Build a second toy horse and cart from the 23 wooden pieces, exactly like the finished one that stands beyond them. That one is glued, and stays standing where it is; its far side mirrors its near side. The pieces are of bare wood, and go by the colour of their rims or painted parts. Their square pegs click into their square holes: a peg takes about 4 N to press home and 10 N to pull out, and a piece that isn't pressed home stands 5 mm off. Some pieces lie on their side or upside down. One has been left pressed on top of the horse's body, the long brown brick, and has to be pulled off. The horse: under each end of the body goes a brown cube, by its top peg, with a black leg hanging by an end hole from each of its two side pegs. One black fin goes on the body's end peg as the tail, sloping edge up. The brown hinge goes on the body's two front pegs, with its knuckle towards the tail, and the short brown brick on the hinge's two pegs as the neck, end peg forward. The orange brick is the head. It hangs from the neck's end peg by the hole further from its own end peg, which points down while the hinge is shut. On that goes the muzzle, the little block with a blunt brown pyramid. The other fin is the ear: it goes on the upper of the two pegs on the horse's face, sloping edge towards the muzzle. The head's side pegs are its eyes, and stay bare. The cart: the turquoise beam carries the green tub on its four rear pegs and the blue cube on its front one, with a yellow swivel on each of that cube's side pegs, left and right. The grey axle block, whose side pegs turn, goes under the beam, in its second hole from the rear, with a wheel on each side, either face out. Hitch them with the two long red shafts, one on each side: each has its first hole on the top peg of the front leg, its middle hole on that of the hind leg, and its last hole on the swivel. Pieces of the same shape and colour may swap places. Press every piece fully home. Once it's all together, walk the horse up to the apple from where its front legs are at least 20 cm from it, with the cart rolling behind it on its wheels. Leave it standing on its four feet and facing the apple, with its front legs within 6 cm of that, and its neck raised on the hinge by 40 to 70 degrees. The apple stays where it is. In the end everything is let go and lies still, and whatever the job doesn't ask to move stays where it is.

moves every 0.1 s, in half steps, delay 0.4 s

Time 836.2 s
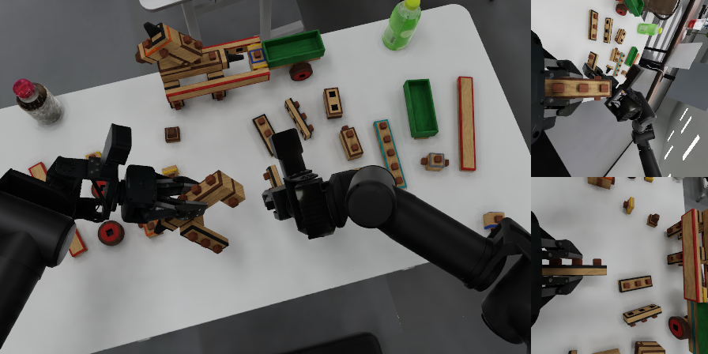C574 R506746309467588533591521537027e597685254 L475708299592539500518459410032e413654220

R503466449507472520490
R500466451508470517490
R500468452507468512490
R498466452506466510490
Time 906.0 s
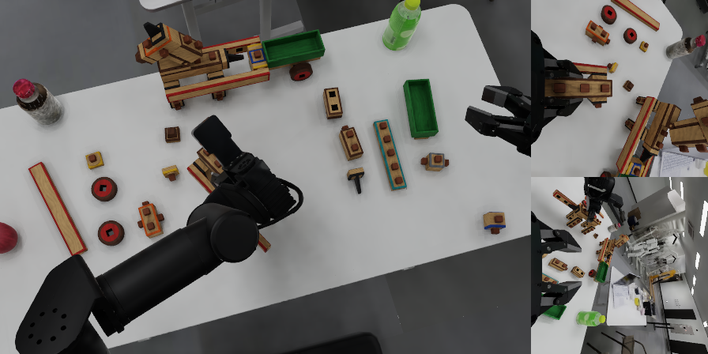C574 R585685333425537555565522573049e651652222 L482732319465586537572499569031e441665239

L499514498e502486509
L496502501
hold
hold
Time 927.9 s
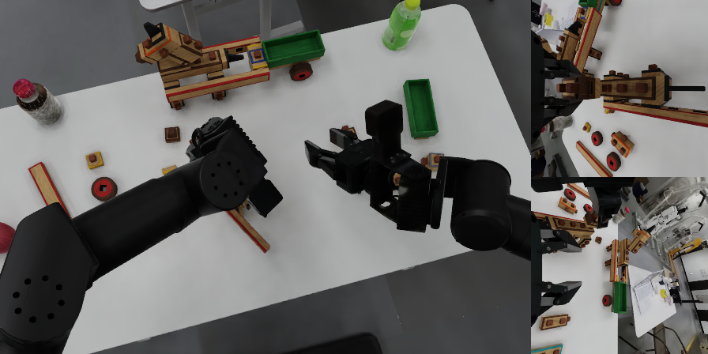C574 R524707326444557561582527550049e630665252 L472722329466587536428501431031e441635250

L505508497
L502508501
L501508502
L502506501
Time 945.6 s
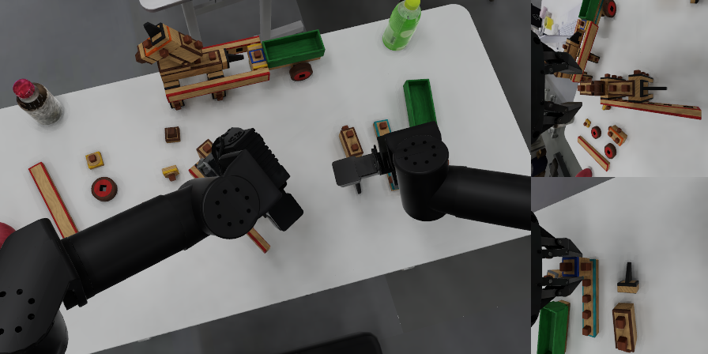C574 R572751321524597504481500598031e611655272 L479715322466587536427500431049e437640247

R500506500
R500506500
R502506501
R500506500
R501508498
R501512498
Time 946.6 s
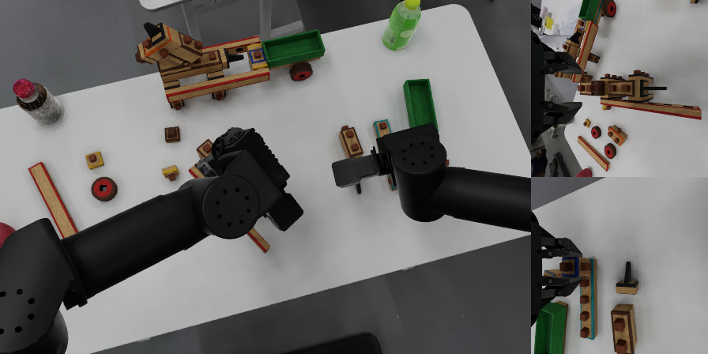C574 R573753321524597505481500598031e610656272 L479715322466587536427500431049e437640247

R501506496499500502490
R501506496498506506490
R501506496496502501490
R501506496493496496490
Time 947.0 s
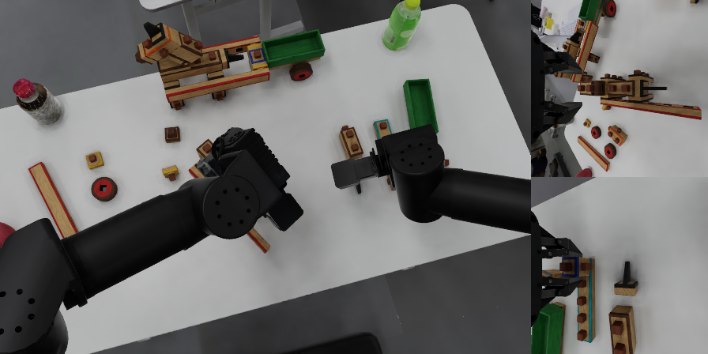C574 R572754321525597505481500598031e610657272 L479715322466587536427500431049e437640247

R501502498497496497490
R501500498502498499490
hold
hold
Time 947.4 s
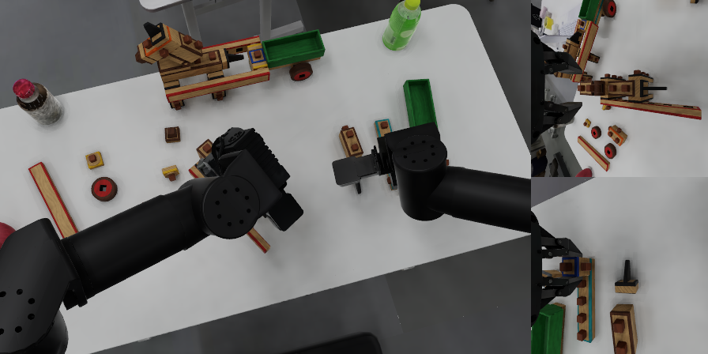C574 R572754321524597503482501598031e610657272 L479715322466587536427500431049e437640247

hold
hold
hold
hold
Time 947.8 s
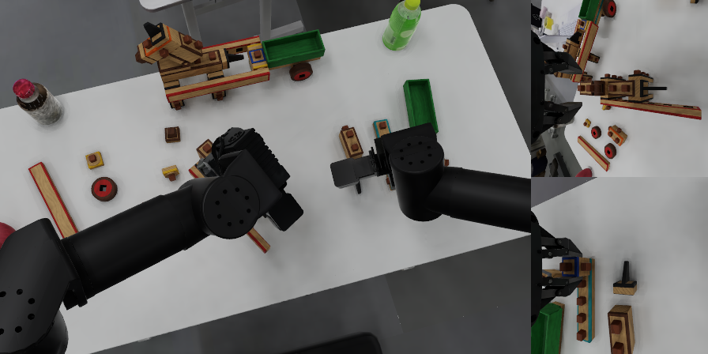C574 R572754321524597504481500598031e609656272 L479715322466587536427500431049e437640247

hold
R500500500500500500519
R499500502500500500519
R496486501500500500517 L485502500504488493520
R492470500500500500505 L471504499506474485520
R489456503 L467510493505468481514
R488452505 L469510492505470481500
R494460515504488499521 L469510494505470481500
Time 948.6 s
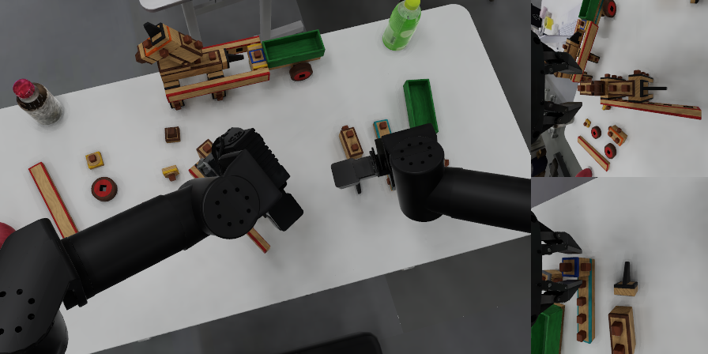C574 R572754321525597504481501598048e610656272 L478714322466587536430502429056e436641246

R500470525505478497521 L469508494507468481500
R508480525505476497514 L469508494507468481500
R510484525505476497500 L469510492505470481500
R512488524505476497500 L467510493505470481500
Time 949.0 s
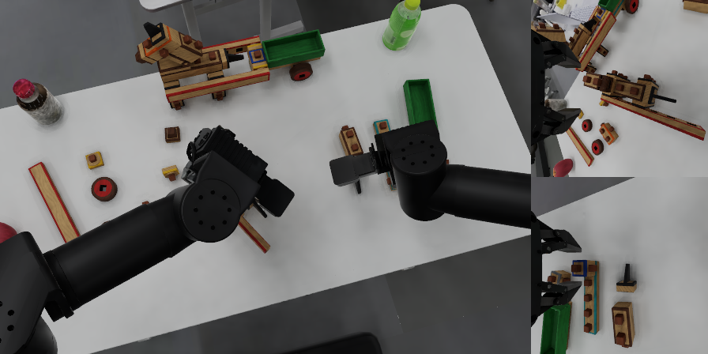C574 R571746321525597505477500597055e611652273 L471715321470590533449514415069e432644242

R510490525505476497500 L469510494505470481500
R510490525505476497500 L469510494505470481500
R511490528505476497500 L469508494507470481500
R513490528505478497500 L467510493507468481500
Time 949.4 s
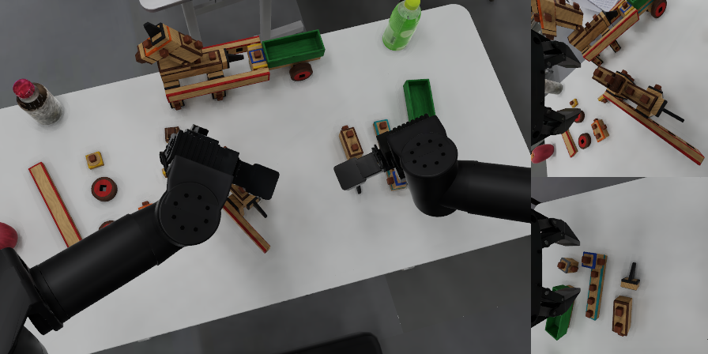C574 R572744325525596512462499593069e614649273 L464716321475592531469523408069e428648239

R514490526505478497500 L469512494505468481500
R514490526505476497500 L469514494505470481500
R513490528505476497500 L467516493507470481500
R513492528507478498500 L465520493505468481500
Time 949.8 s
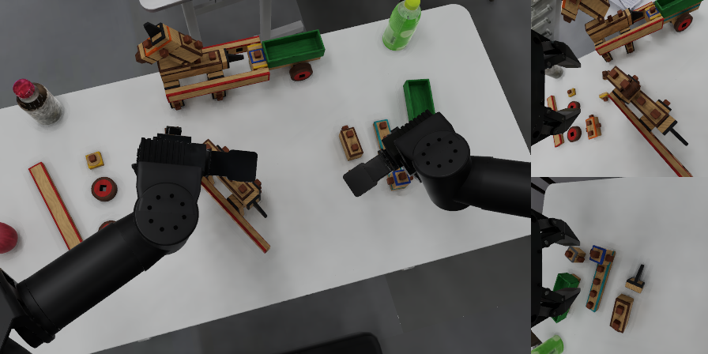C574 R574742329524595519446497584069e616646273 L457717320480593531494530405069e425652235

R512494526507478498500 L469522494505468481500
R512496524505476497500 L466524495505468481500
R514496526505476497500 L465528493505468481500
R513498528505478497500 L465532493505468481500
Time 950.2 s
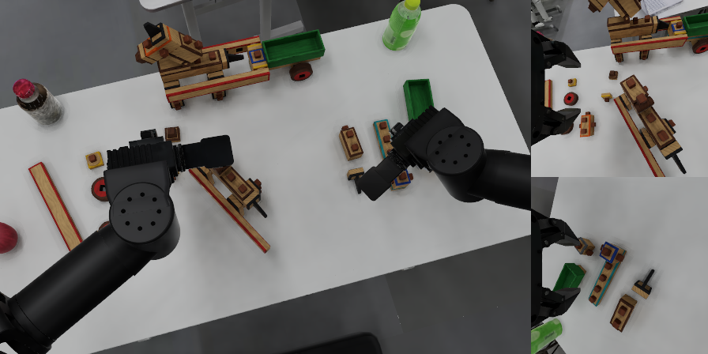C574 R577741335522594527430495572069e619643272 L450720319487594532523534409069e423657230

R513500528505478497500 L465534491505468481500
R512500526505476495500 L465536493505468481500
R514500526505476495500 L467540493505468481500
R512502526505478497500e503504497 L467542491505468481500
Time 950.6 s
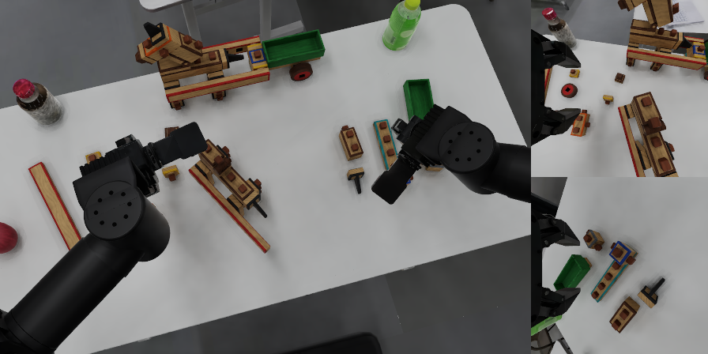C574 R578742338518593533420495560069e620642271 L443723319491594534544534417069e422662226

R514502526505478497500e502506499 L467544491505468481500
R512508524503478497500 L467544491505468481500
R512510524503478497500 L469544492505468481500
R510508525505476497500 L467544491506468479500
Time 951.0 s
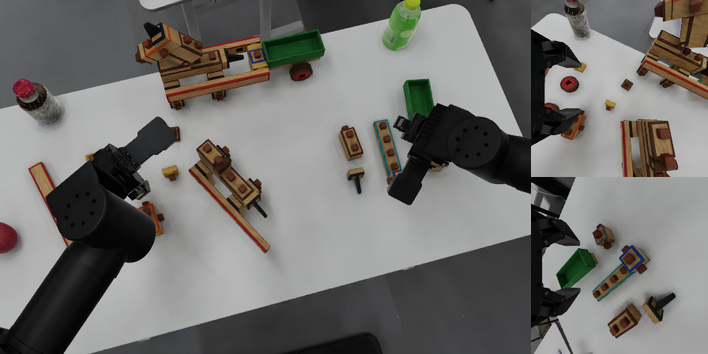C574 R581742344514591540409496542069e620641272 L435730318496593537568530433069e424670221

R510506525505476497500 L467544491506468479500
R510508525505476497500 L465544491505468481500
R509506527505476495500 L469542494505468481500
R510506523503480495500 L470540494505470481500e531528492
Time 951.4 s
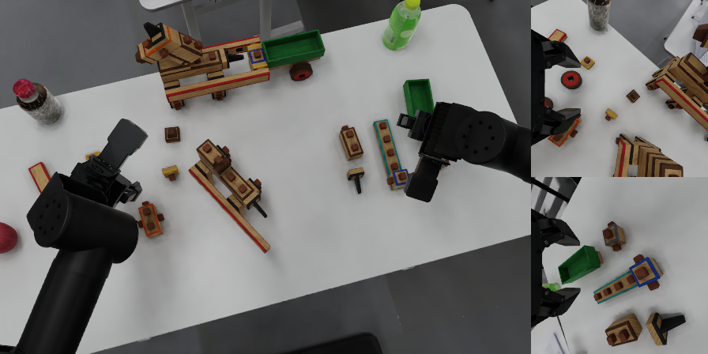C574 R583745348508590544403496526069e620641272 L428738318500591541585522452069e428677217

R507504520503482497500 L475534493505476483500
R504504517504486499500 L481530493504480486500
R501500511502492499500 L489518495502488492500
R502500507501494498500 L495516497502490494500
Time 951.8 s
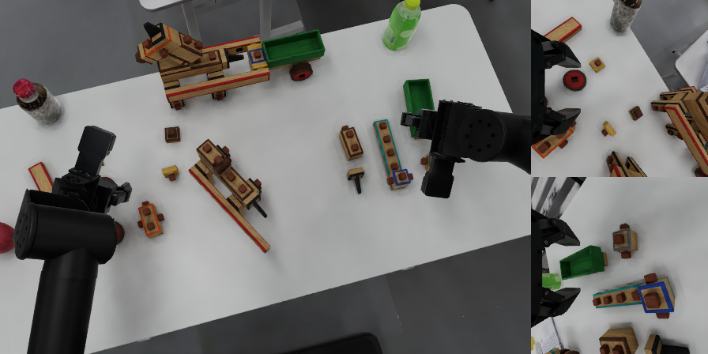C574 R585747352503588547400498509069e618642273 L421745317502589546596512473069e432683215

R502502509502492501500 L492516498502490494500
R501500513502492499500 L493516496500490492500
R502500509501492498500 L493514496502490494500
R500500508500492500500 L492514498502492494500
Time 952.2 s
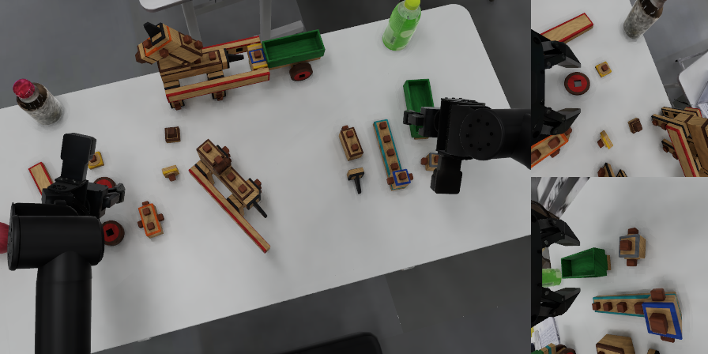C574 R586748354500587548400499502069e617642273 L418749317503588548598506483069e435685214

R503500511502494499500 L495516497502492494500
R500498508 L493512496502492494500
R497498505 L501508498
R497498503 L501506498
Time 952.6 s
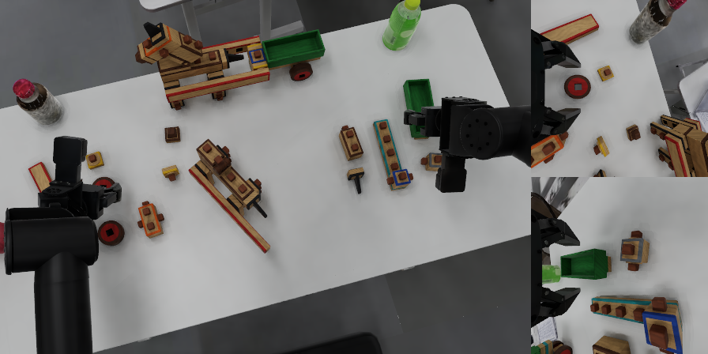C574 R587749356497587549400499495069e616642274 L416751317503587549599502490069e437686214

L502504499
L502504499
L502504499
L502504499
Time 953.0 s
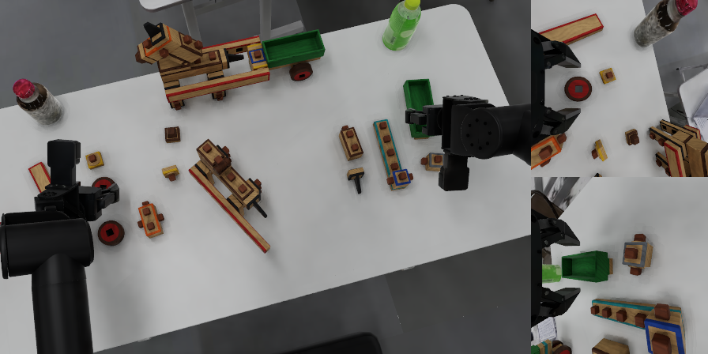C574 R587749356497587550400500494069e616642274 L415752316503587550600500494069e437686214

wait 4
R499514510 L500514508
R500526516500498500500 L500524515
R499532510 L502524515
R503528505 L500516515
R501522504 L501512513
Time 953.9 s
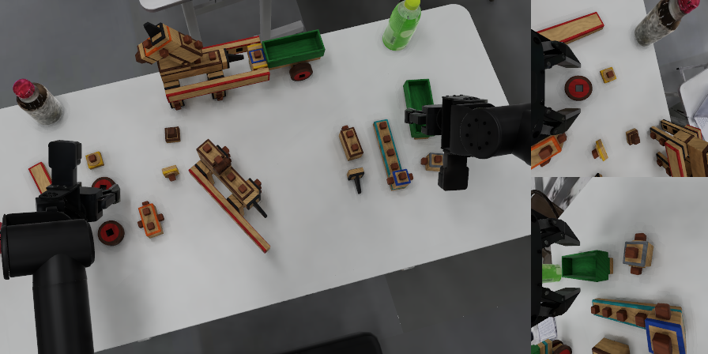C574 R587749357497587550400500494069e615643274 L415753316504587550600500494069e437686215

R501520502 L499510510
R501518502 L501508511
R501518502 L500508508
R501516502 L499508510
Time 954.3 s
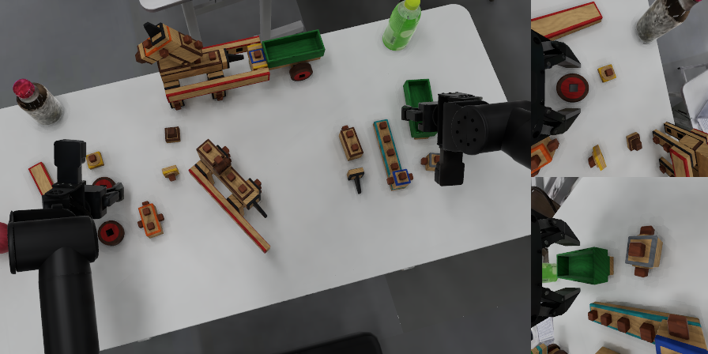C574 R587753360496586550400500493069e610646276 L415758319504587550600499494069e439685218

R502516501 L500508508
R502510499500500500460 L500502506499500502460
R501506496500500500460 L499498504499500502460
R501504496500500500460 L499496502500500500460
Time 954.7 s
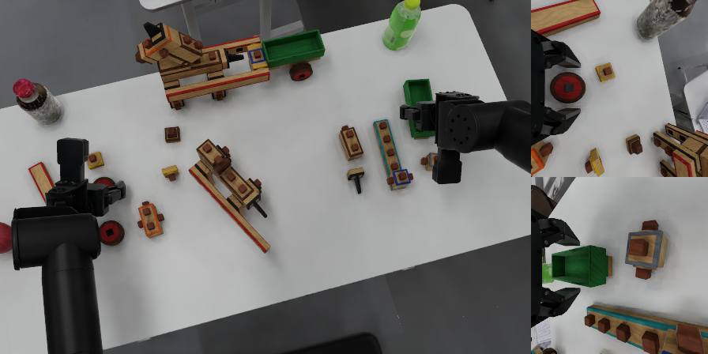C574 R586756362496586550400500493069e606649276 L415761320504587550600499494069e440684220

R503504497498500499460 L499498502500500500460
R503504497498500499460 L499496502500500500460
R503504497500500500460 L499496502500500500460
R501504496
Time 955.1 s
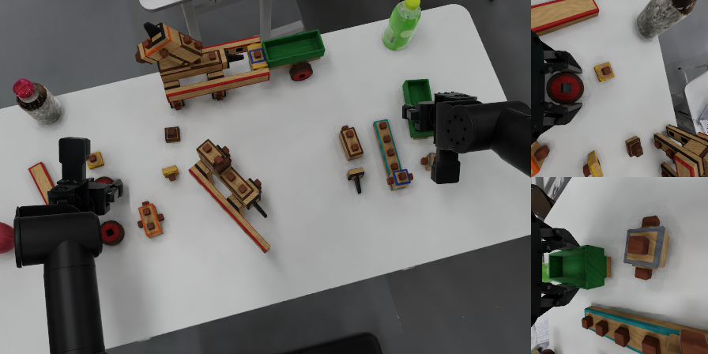C574 R586757362496586551400500493052e605650276 L415762321503587550600500494051e441684221

R501504496
R501504496
R501504496
R501502496
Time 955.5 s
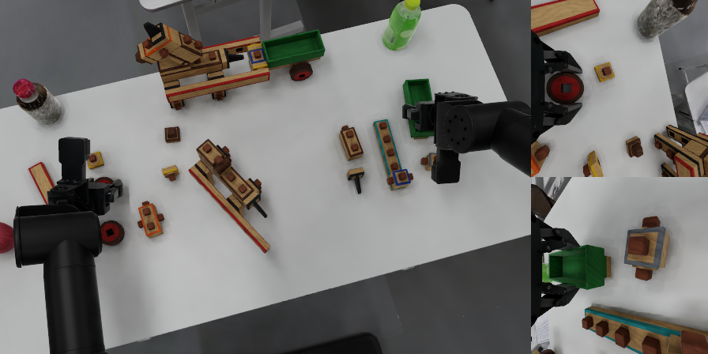C574 R586757362496586551400500493052e605650276 L415762321503587550600500494051e440684221

R501502496
R501502496
R501504496
R501504496
R501502496
R501502496
R501502496
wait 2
R501478498 L500490500
R501454498 L500480500
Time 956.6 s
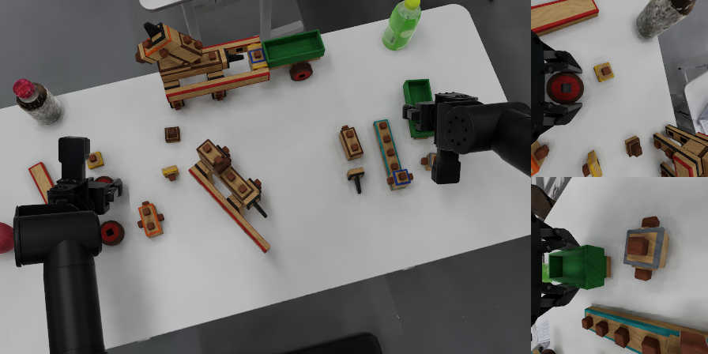C574 R587757362496586551400500493052e607649276 L415761321503587550600500494051e440684221

R482432497502494501490 L500478500
R465426499504490501490 L501482498
R467446500503492503490 L501490498
R469462498503492503490 L499490498
R469472494503490503490 L499490496
R467476493503490503490 L501490498
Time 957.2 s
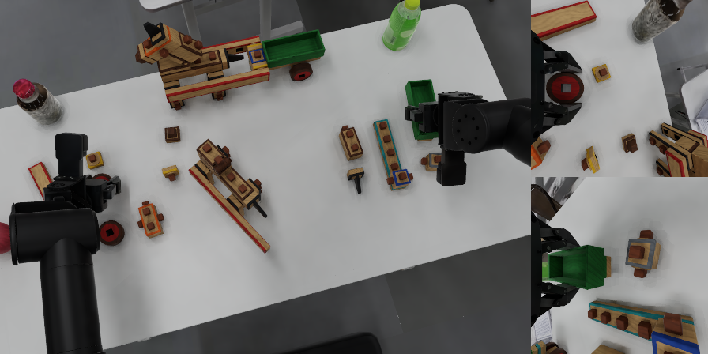C574 R585751359496587549400501490052e611644276 L415757321503587550600500494051e440684221

R474478497504494501490 L501494496
R483480504
R490490508 L499498498
R496498509 L501496498
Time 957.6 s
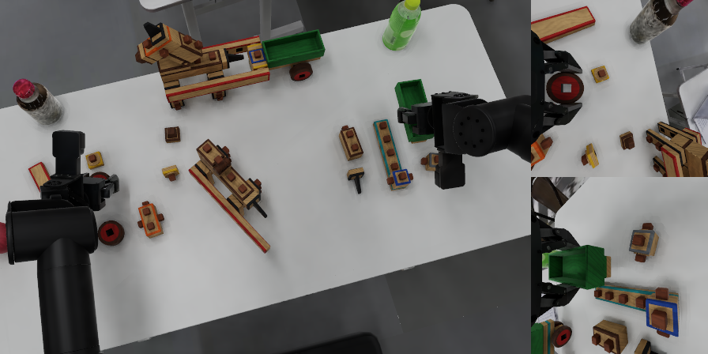C574 R579746356492587548401500483052e614640275 L415754321503587550600500494051e439684220

R496506507 L501492498
R496506507504498501490 L498492499e487496495
R496506507 L499494498e487496495
R497504505 L495494497
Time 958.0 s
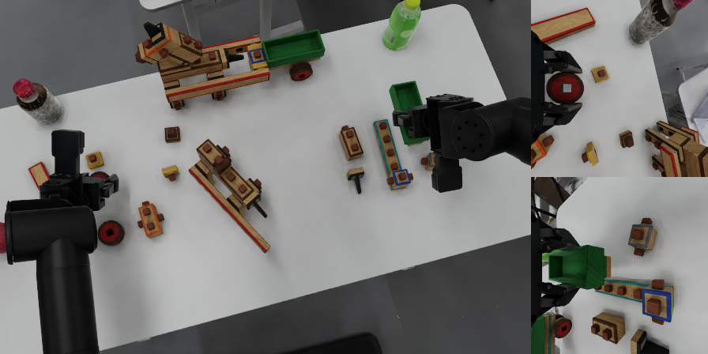C574 R577745354491587549402500481052e615639275 L415753321503587550600500494051e438684220

R496498507 L500496500
R496494509
R495490511
R495490511
